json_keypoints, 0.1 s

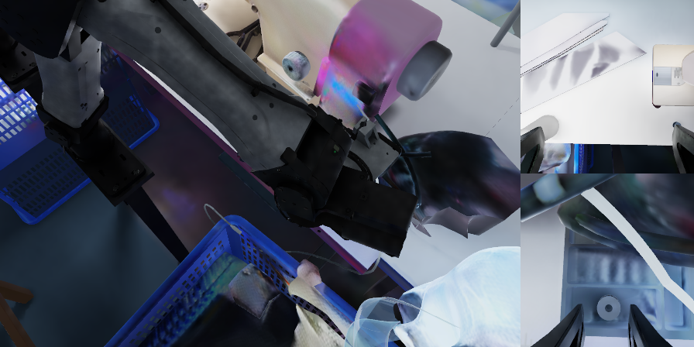R 214 -514 27, 54 2 -84, 2 -100 -1, 34. L 274 211 297, 45 1 -89, 4 -100 0, 98. Camera -27 -598 559, 30 33 -89, 71 -70 -2
{"right": {"points": [149.1, -516.2, 128.3, 213.0, -486.5, 27.4, 214.2, -540.9, 26.8]}, "left": {"points": [219.7, 209.5, 404.1, 276.1, 151.9, 297.3, 271.9, 270.0, 296.8]}}

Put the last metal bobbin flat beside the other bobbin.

{"right": {"points": [155.5, -515.4, 120.0, 218.2, -487.6, 17.9, 218.0, -541.5, 17.3]}}
